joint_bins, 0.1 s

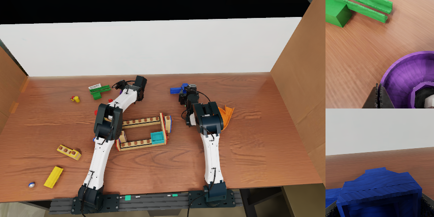R joints 7 140 70 61 5 5, 596 -210 48, 99 0 -17, 0 -100 0, 66. L joints -21 148 122 -41 -46 -55, 570 179 40, 49 60 -64, 72 -69 -9, 4. Camera -150 -30 964, 56 -2 -83, -4 -100 0

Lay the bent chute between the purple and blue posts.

128 128 128 128 128 128 60 125 121 124 123 129 125 0
